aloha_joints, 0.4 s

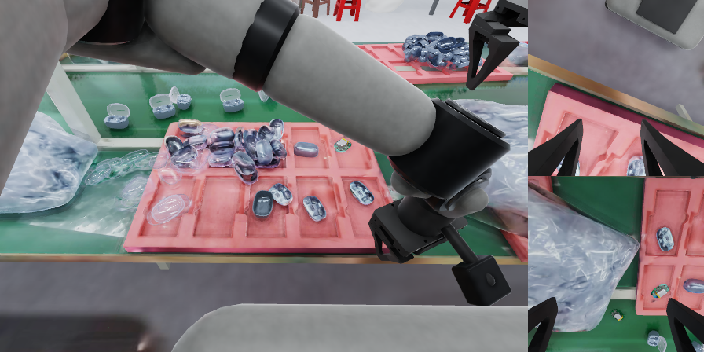R joints -106 57 -87 -67 27 -89 -99, 409 -272 290, 0 -1 -100, 0 100 -1, 89. L joints -97 10 -89 -123 8 37 -61, 268 -142 86, 6 0 -100, -41 91 -3, 46. Torso joints 454. Base. Camera 64 60 455, 70 0 -72, 1 -100 0
[-1.699, 0.176, -1.546, -2.150, 0.140, 0.640, -1.064, 0.51, -1.852, 0.989, -1.514, -1.174, 0.470, -1.559, -1.734, 0.99, 0.454, 0.000, 0.000, 0.000]

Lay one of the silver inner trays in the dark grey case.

[-1.699, 0.176, -1.546, -2.150, 0.140, 0.640, -1.064, 0.52, -1.852, 0.989, -1.514, -1.174, 0.469, -1.558, -1.734, 0.99, 0.454, 0.020, -0.001, 0.000]
